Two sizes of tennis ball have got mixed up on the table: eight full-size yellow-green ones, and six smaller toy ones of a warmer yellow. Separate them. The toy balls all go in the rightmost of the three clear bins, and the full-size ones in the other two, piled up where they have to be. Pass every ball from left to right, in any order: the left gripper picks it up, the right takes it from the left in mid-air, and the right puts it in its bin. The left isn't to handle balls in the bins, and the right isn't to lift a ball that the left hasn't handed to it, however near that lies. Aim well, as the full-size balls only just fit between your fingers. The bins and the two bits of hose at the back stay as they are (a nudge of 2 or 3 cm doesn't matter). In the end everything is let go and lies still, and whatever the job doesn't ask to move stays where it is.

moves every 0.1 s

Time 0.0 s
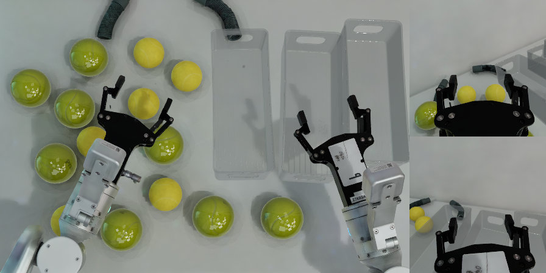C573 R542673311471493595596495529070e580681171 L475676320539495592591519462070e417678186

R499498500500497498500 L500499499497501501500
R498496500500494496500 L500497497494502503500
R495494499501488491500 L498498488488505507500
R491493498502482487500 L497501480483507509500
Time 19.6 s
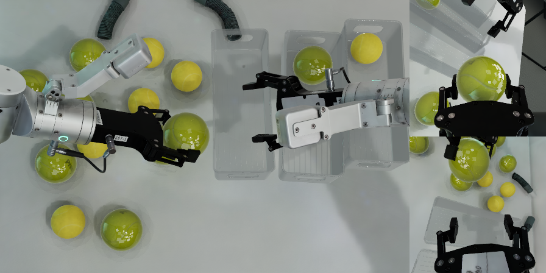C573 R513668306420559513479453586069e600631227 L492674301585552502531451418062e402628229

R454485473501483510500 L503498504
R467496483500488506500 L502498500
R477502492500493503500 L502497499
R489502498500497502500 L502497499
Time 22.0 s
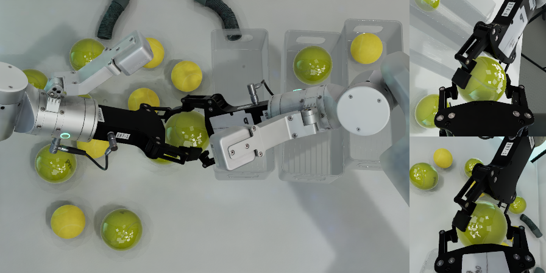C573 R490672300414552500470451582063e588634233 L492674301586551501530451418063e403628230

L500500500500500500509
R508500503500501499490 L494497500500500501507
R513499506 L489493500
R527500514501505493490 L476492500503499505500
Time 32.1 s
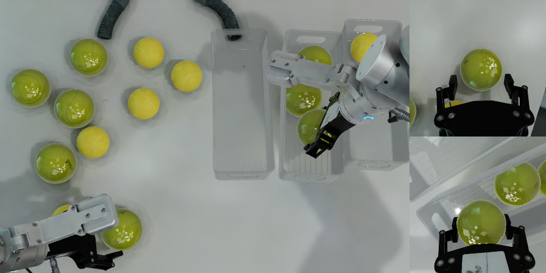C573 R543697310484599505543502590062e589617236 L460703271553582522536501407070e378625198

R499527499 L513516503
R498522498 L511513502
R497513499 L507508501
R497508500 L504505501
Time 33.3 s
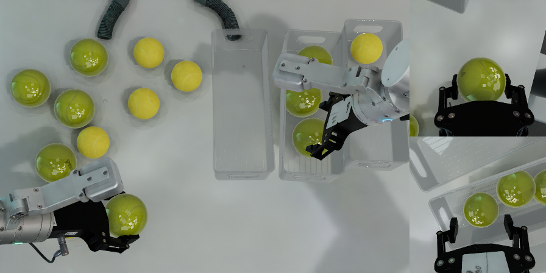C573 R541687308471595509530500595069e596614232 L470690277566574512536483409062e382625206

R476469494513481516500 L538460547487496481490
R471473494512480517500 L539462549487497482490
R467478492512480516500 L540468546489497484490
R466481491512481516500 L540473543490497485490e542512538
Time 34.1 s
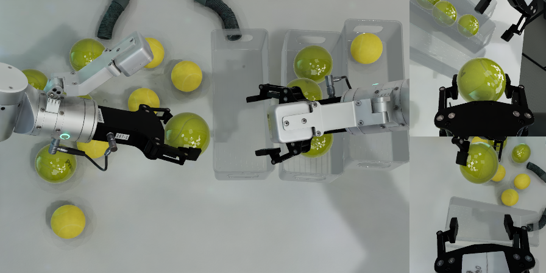C573 R516668302428568510483468593069e603618227 L492675301585552502531451419062e403631229

R462489493510482515500 L502497501
R463494494509484513500 L501497500
R472501497506490509500 L501497500
R481505498503494505500 L501498500
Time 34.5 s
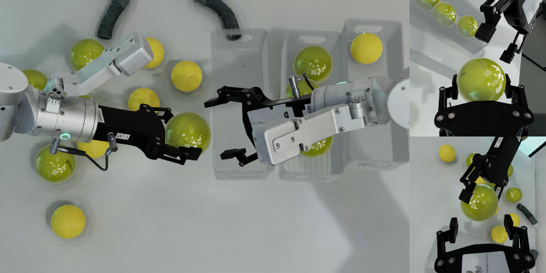C573 R502665300415553500471452583069e596624231 L492674301586552502531451418062e403631229

R491505500501498502500
R496502500
hold
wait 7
R494504500
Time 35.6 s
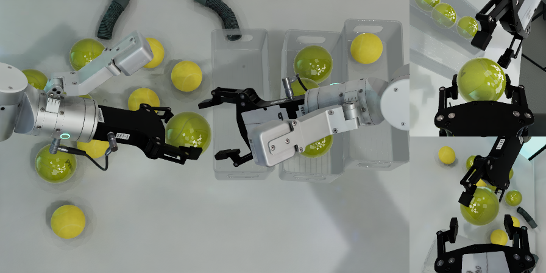C573 R500666300414552500470451582069e595625232 L492674301586551502531451418062e403631229

R488507499
R483510499
R482512499
R484511499
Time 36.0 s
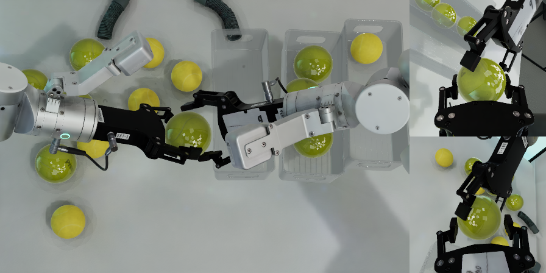C573 R494669300414551500471451582069e592626234 L492674301586551502531451418062e403631229

R488509499
R493506499
R496505499
R499503500500500500480
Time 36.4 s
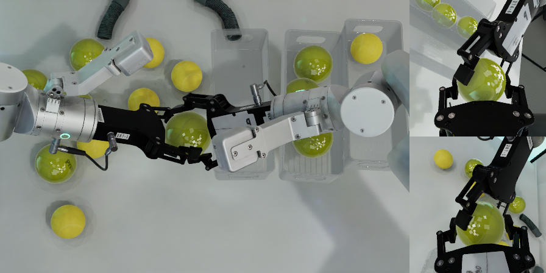C573 R491671300414552500470451582066e590627234 L492674301586551502531451418062e403631229

R500502500500500500480
R501501500500500500486
R501501500500500500487
R501501501500500500487 L500499500500500500514
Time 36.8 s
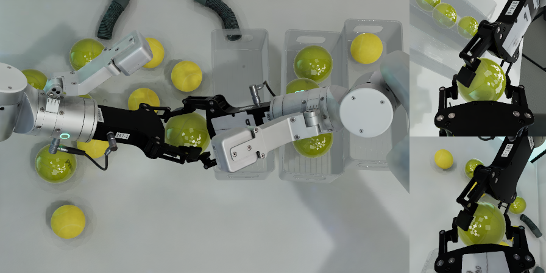C573 R491671300414551500470451582062e590627234 L492674301586551502531451418063e403631229

R501501501500500500487 L500499500500500500509
R507500503 L494496500500500500507
R513499505500501499490 L487492500
R522501518501510495490 L471493506504501506500
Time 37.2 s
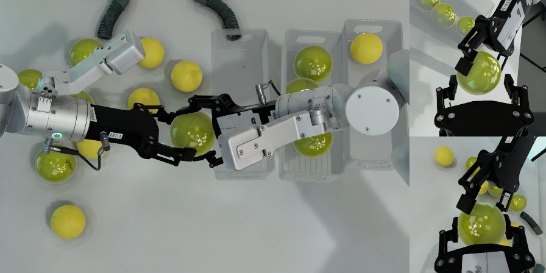C573 R494672302415553502472452583062e591627234 L489672301585552501531452418070e402630229

R528501528503518492490 L459496512509502512500
R525502535504521490490 L456512524513502516500
R522506541504523489490 L459528532514502518500
R519508545504523489490 L464540534513502519500
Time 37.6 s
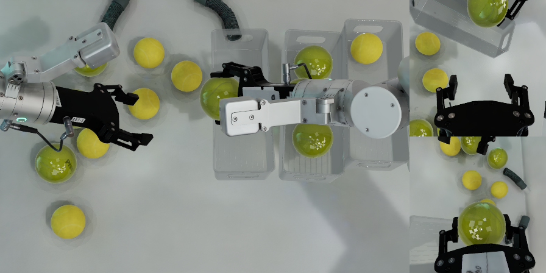C573 R504675317430564531493450586062e594624233 L472679311572569510536475410070e402625230

R518508546503523489490 L466541534513503518500
R515510547503523489490 L475542531512502516500
R515511548504523489490e473505514 L484543529511501515500
R513517541503520490490e470510513 L497534517506501509500
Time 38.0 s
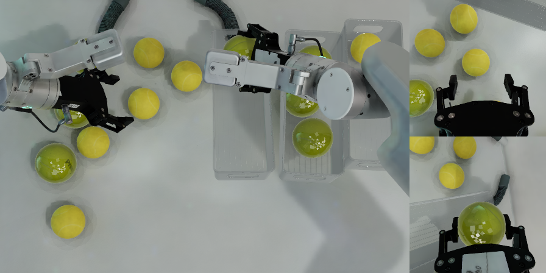C573 R512681337456572554513446583062e587624237 L463695323556580520536498407070e409626234

R509523534502519492490 L504525507502501505500
R504523519501512495490 L503512503
R499519507500505497490 L501505501
R501511502 L498502501
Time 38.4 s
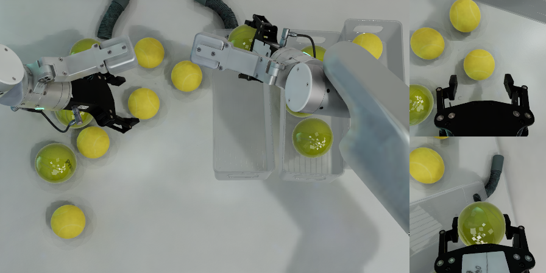C573 R514688344469573561521443579062e578627239 L464699324554581521535500406070e412627235

R500504500 L499502501
hold
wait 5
R499508500 L504506501
R498516499 L508512502
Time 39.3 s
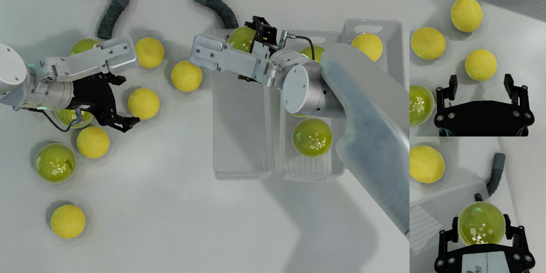C573 R514691344470573561522443579062e577629239 L465701325554582521535501406070e413628236

R498525498 L512517503
R498529498 L513519504
R499526498 L511517503
R499521498 L509514502
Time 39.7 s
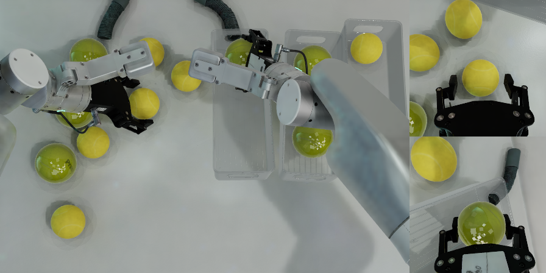C573 R513700344470573561522443579062e575633239 L470707326554582521535501406070e419631238

R500512500 L505509502500500500491
R500507500 L503505501500500500491
R500503500501501500514 L501502500500500500472
R500501499501500500508 L500501500500500500477
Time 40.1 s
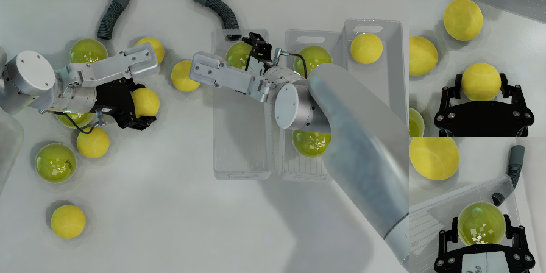C573 R513703344470573562522443579065e575634239 L471709327554582521535501406054e421632238

R501494494500499500506 L500493500500500500485
R506487492 L500485500500500499486
R509470482499495503500 L501465498497499496486
R510456472499490506500 L503449496495498493490
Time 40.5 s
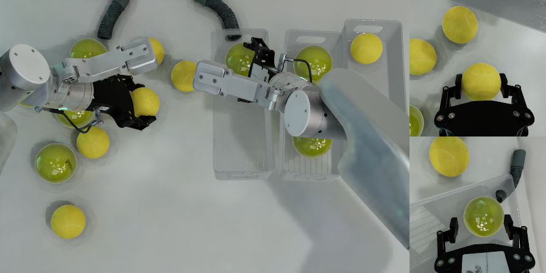C573 R515696337465573558519444581068e583631236 L472702325556581518536496407054e418630238

R506451467499483509500 L513444487491497486490
R497456462498477511500 L520449475487497482490
R493460460497475512500 L524456466486497481490
R491462460497476512500 L527458464487497480490
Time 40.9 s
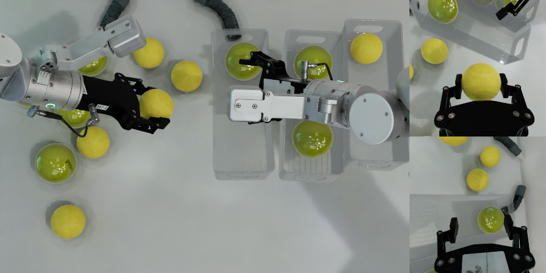C573 R512680321437568539499450586068e597626230 L481682314574566508536470411054e410627235

R488464460498476512500e513501490 L528467464487497482490
R487465458498475512500e507504494 L527475466488497485490
R484472462497477512500 L522486475493499490490
R482479468497479511500 L516495484496500494490
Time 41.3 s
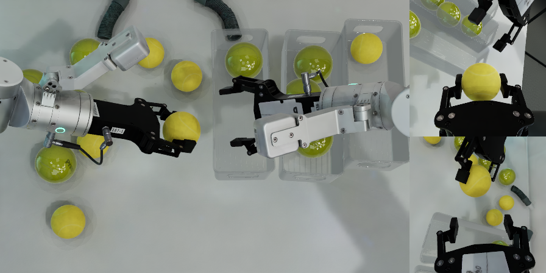C573 R506667304418556510477451584068e599626229 L491674302585553502531452418054e404631230

R481491480498486507500 L508499493498500497490
R482500491499492504500 L502499498
R490502496499496502500 L500498500
R496501499 L500497500
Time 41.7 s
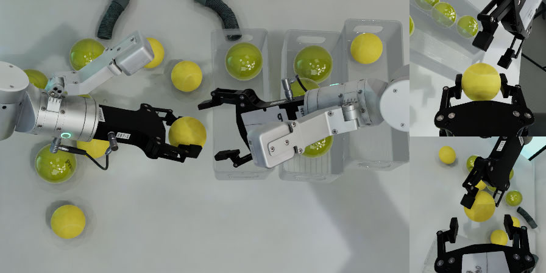C573 R501666300415552500470451582068e595628231 L492674301586551501530451418054e404632229

L500498500
hold
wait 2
R494503500
R488506500
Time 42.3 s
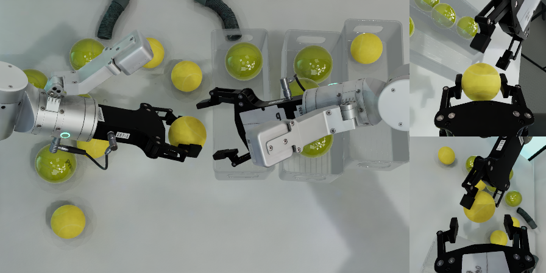C573 R499666300414551500470451582068e594628232 L492674301586551501530451418054e404632229

R483510499
R482513499
R484512499
R487510499
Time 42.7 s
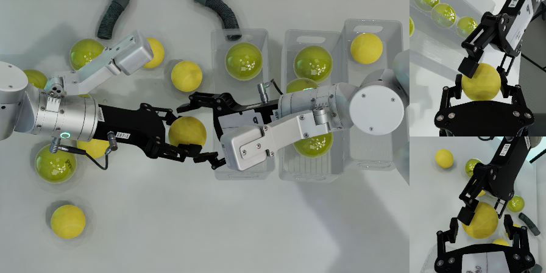C573 R492670300414551500470451582068e590630233 L492674301586551501530451418054e404632229

R492507500500500500491
R496505500500500499491
R499503500500500499472
R499502500500501500477
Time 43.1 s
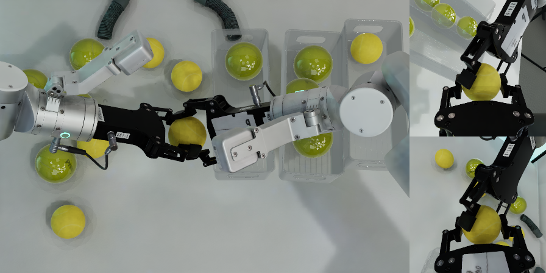C573 R491671299414552500470451582054e589631234 L492674301586551501530451418054e404632229

R500501500500501500485
R500500500500500500485
R501500500500500500485 L500499500500500500517
L500499500500500500517
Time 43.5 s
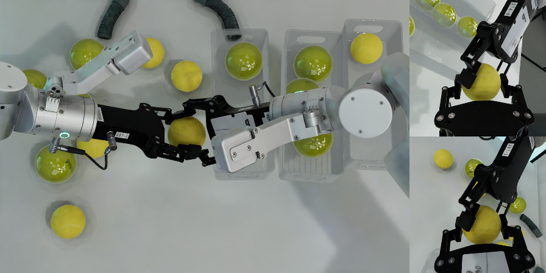C573 R491671300414551500471451582054e590631234 L492674301586551501531451418061e403632229

R508500503500501499490 L493495500500500501514
R516499507 L486491500
R533501516502505493490 L465491495505500505500
R546502524504509488490 L450495489508501510500
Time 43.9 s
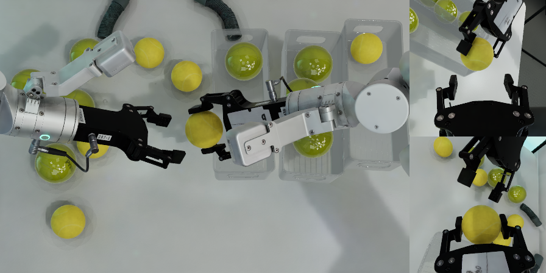C573 R499673303418557504471452583054e592629233 L483672299583555503532455417070e398629225

R557503530505511486490 L441507479510502513500
R561505532505512485490 L441518471511502514500
R564508533505512485490 L440527466510502514500
R564508533505511486490 L440529464509502513500
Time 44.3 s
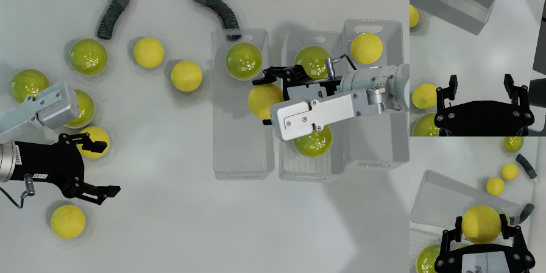C573 R523676316433572521474451583054e598623230 L460678288572569510536475410070e384624210

R565508534504511487490 L441531464509502513500
R565508534504511487490 L442532464509502513500
R564510533504511487490 L451535467508501512500
R563511533504510487490 L458538471508501512500
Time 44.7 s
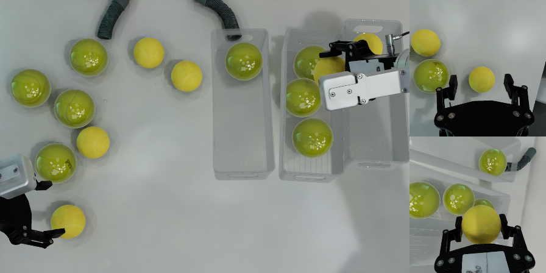C573 R549681329452581534477452584054e598621230 L438691276559579519536495407070e376621192

R555517530504510487490 L478533481505501508500
R548521526504509488490e489507506 L495525491502501504500
R529522515503506492490e492510504 L502513497
R512520507501504497490 L502505498
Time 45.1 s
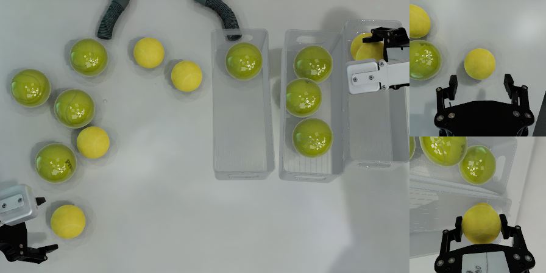C573 R565688338468585542479450584054e595622232 L435699273554581521535500407070e374621188

R502512502
R500505500
hold
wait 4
R500510500 L504506502
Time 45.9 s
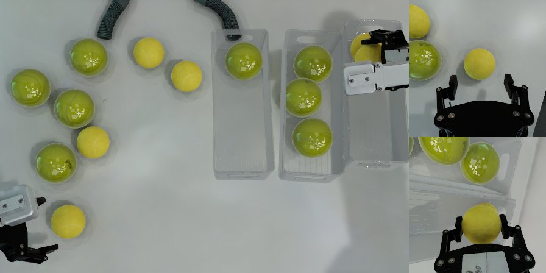C573 R565690338469585543480450584054e594623233 L435700273554581521535501406070e375621189

R500519500 L508512503
R500528499 L511517503
R499530499 L512519503
R499527499 L511517503
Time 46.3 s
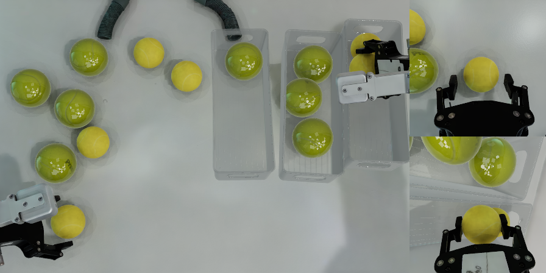C573 R565700338469585543480450584054e591627234 L440706275554581521535501406070e376623192

R499522499 L509514502
R500514500 L505509502500500500491
R500508499 L503505500500500500491
R500503500500500500514 L500503500500499500472
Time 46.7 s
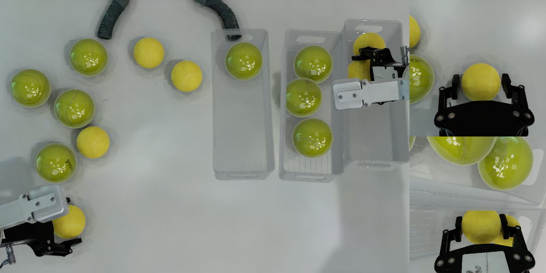C573 R566705338469585543480451585055e589629234 L442709275554581521535501406058e377625194

R500501500500500500509 L500501500500499500477
R501494497500500500506 L500492499499500500485
R503487495 L500484499499500500486
R506470489500498503507 L505465505498499496486
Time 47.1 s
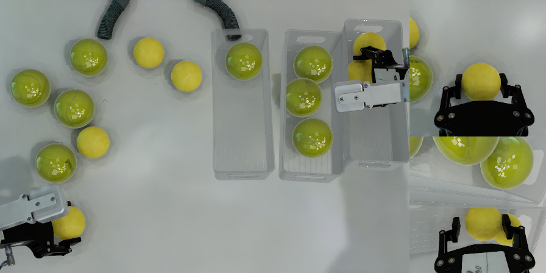C573 R566703336469585541479451585063e593628232 L443705274555581519535498406054e377624195

R505455484499496506507 L510450509495498492490
R488451478498493510505 L528450521493497488490
R468455475497489514500 L543458530491497486490
R453464473497488515500 L554466532490498485490
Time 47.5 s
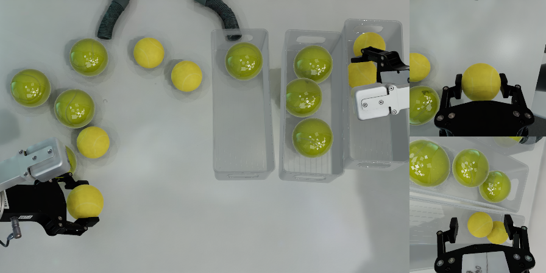C573 R558686326451581533477452585068e601624227 L456689281568573512537480409054e381625203

R450469474497490514500 L555469535490498486490
R446472472497490513500 L557471534490498486490
R445475472497490512500 L558471534491498486490e537516542
R445477472496490512500 L554476531491498488490e538515537
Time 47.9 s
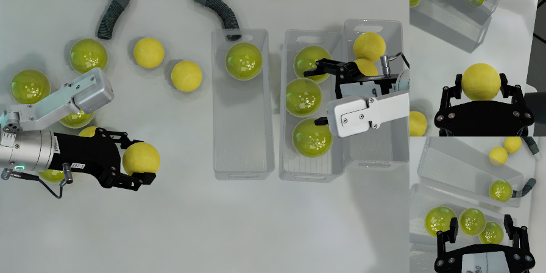C573 R536675315433571521474452584068e603624226 L478678294580560504534461414054e393630220

R444477472496490513500 L552480527491498488490
R442478473497490513500 L537489518494499492490
R442479472497490512500 L524494512497499495490
R445485476497491511500 L510496507
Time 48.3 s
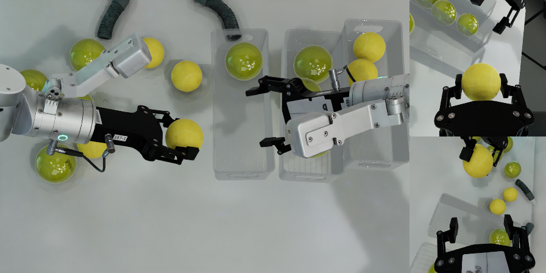C573 R514667304420559508472451583068e600626228 L492674301585552501531451418054e403633229

R448489480497492511500 L503497503
R463496487497494507500
R476501493499496504500
R490501499
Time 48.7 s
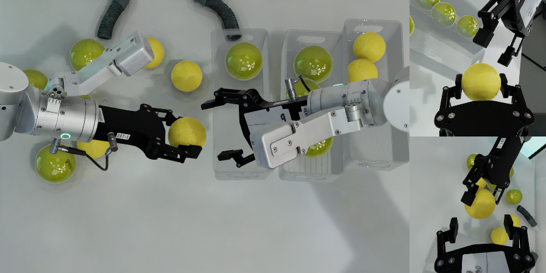C573 R501666300415552500470451582068e595629231 L492674301586552501531451418054e404633229

R496500500
hold
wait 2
R494502500
R488505500
